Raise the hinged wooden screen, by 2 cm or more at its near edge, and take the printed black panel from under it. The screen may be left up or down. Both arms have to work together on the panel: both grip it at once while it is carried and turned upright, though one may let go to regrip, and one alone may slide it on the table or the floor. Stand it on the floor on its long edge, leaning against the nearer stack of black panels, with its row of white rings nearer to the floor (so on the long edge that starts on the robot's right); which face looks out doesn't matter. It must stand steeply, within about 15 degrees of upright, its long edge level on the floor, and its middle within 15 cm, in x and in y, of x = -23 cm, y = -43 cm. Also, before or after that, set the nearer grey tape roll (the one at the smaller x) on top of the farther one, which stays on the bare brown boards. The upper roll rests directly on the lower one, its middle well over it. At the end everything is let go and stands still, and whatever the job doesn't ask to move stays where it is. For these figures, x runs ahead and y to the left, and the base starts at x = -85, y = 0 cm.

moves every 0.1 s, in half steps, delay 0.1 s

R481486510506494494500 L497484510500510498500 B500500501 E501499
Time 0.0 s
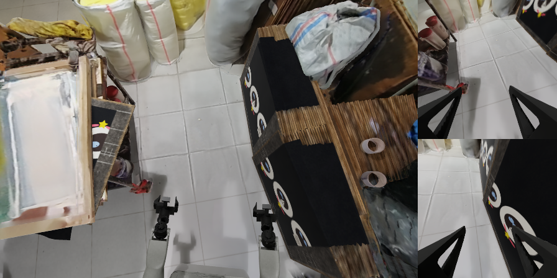C571 R576820258512560579599485496089e560792107 L435823267499561579598515490089e428792116 E500542

R462468523513486489500 L488464525500518498500
R429446538521476480493 L473432538500532504500
R420430549528470472493 L458400553501540512500
R414416557532468469492 L462384551499548518500e342446583
R416416557532468471500 L464376547496552522500e333428592
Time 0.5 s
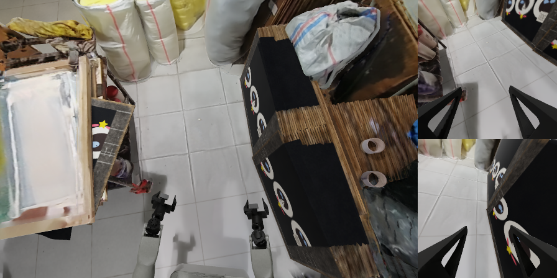C571 R559812264504548588595470512082e563791108 L436815272516563576594514469089e414788122 E500542

R416418555530468472493 L467370539494554529500e325408598
R416420557530468470500 L463360535493558535500e318388607
R414422557530468470494 L456348530491558541495e314366613
R412420557530468472500 L452336526490562547495e313342619
R414418557530468472494 L445326518488562553500e313320621
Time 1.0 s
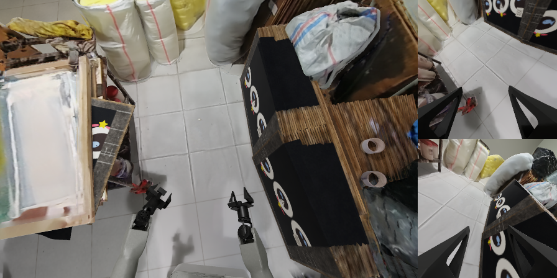C571 R534795276486526596578443526072e571789120 L435799276530568567579522442085e391777136 E500542

R414418557532468471500 L437318511487564559500e319302621
R414418557532468471494 L428308500485564565500e327284616
R412420557530466472500 L417300491483564570500e338272609
R412418557530466472494 L404290480484562574500e349264596
R412414559532468471500 L391282469482562578500e364262583
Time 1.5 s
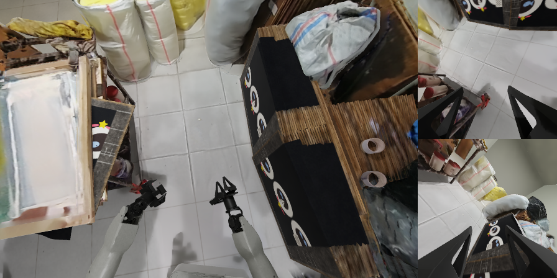C571 R509779288462509592552420529063e575783139 L433780277533578554552533421084e371758150 E500542

R412414559532468471493 L378276454480560580500e375264566
R412418555530470474500 L365270439479558584500e386268551
R445438538519482484500 L375304444482544572500e407302536
R441438535519480484500 L360300429482540574495e409304515
R458462521513484489500 L375332440487530561495e424334504
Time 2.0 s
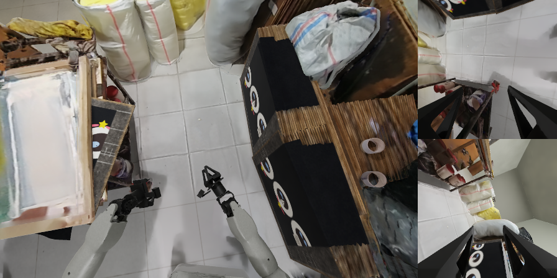C571 R489763299440499580526405519056e574773161 L425758272522589540517537409082e358733160 E500542

R444460530517480483500 L368328430487528561500e427340490
R464454527515488489500 L389360445490518549500e443370486
R442444533517482485493 L388362435492514547500e445378470
R456448524515486491493 L414396451495508533500e458408473
R442448533517480485500 L413394447496508530500e461414461
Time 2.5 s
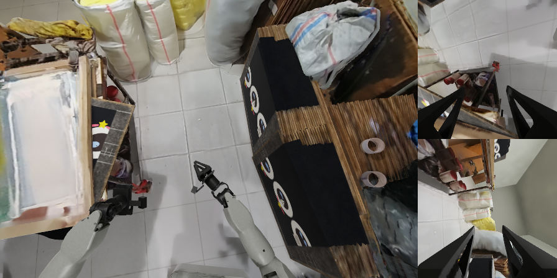C571 R477757305430501571510401511049e570766172 L408738261501596529494529405079e348714159 E500542

R458454524513484489500 L444426472501504518500
R458460526513486487500 L462448481505500512500
R456450524515484489500 L470462476501502510500
R467468517509488493500 L478478480499502508500
R489474509506496500500 L484480495
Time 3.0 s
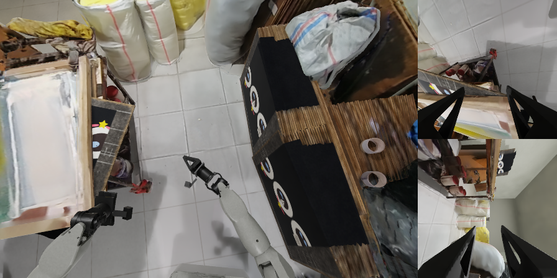C571 R467751310422502562499400502049e566759182 L399728254491596528487527404079e344704154 E500542

R498484502 L494486502
R502500498 L496490502
L498490502
L496490502
R502496502 L498492502
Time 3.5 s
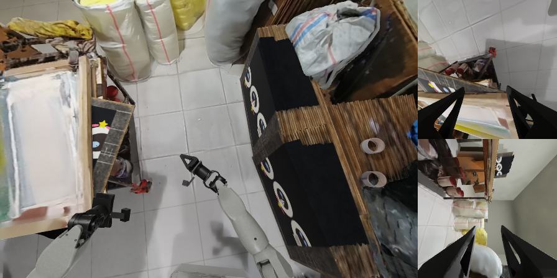C571 R465748310421500561500400500049e564757184 L397726253490595528488527404079e343703152 E500542

L498494502
L498496500
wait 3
B502503506
B503506512
B505509516
B506511517
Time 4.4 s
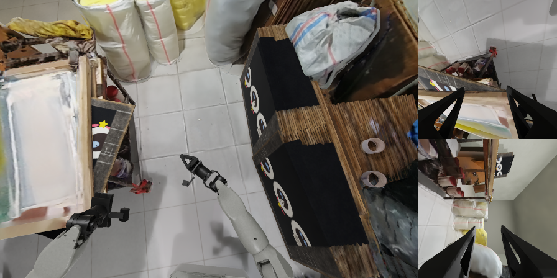C571 R464748310420500561500400500049e563757185 L395726253489595529488528405079e342703151 E500542

B507512519
B507512519
B508512518
B508512518
B508512518
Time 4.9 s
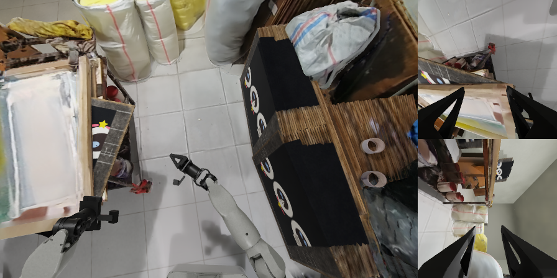C571 R451748311418500557500400500049e557757190 L386726250488595528493528404079e337703146 E500542

B507512518
B507512518
B507512518
B508512518
B508512518
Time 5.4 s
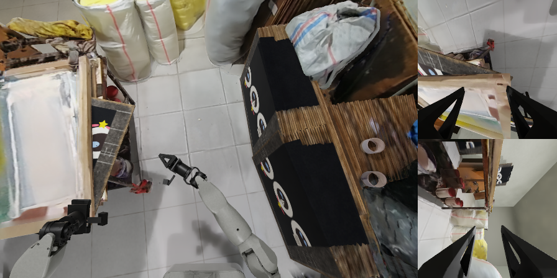C571 R438748311415500553500400500049e549757195 L375726247486595528497528404079e332703141 E500542

B508512519
B507512518
B507512518
B507512518
B508512518
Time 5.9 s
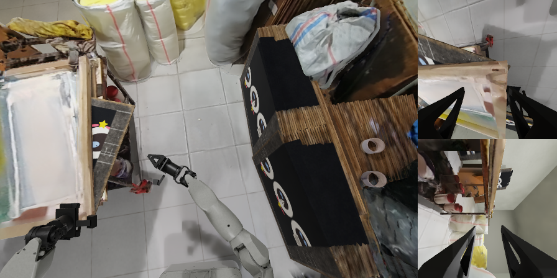C571 R425748310413500549500400500049e542757200 L365725243485595527502528404079e327703135 E500542

B508512519
B508512519
B508512518
B507512518
B507512518
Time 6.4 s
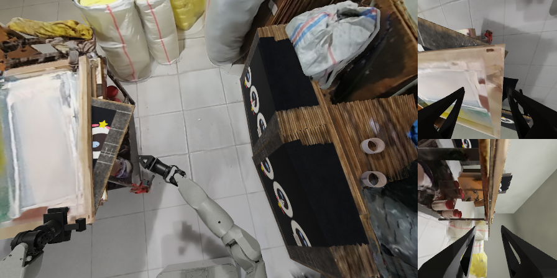C571 R412748309410500544500400500049e534757204 L355725239484595526507528404079e322703130 E500542

B507512518
B506509513
B505506507
hold
hold
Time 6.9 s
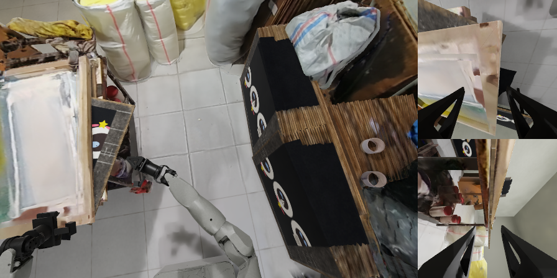C571 R401748307409500541500400500049e527757208 L347725235483595526511528404079e319703125 E500542

hold
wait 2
R487498508 L502508502494498499500
R471494517 L501516506486498498500
R445490527500502500500 L502528511479496494500
R424478530 L510538516473496493500e508482552
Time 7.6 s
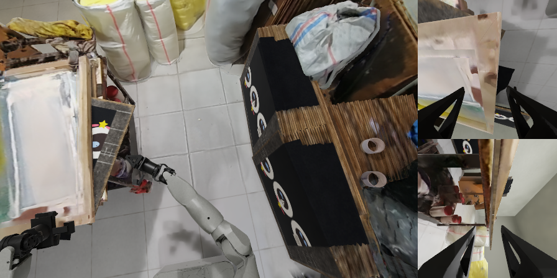C571 R398749310409501542499400501049e522755209 L346727235483597519513522403079e319703126 E500542

R423478526 L508542513480498497500e502472535
R432482521 L502536511486498498500e499470520
R442490521 L496532510492498499500e498476510
R445498523 L492536509
R454498519 L495526503
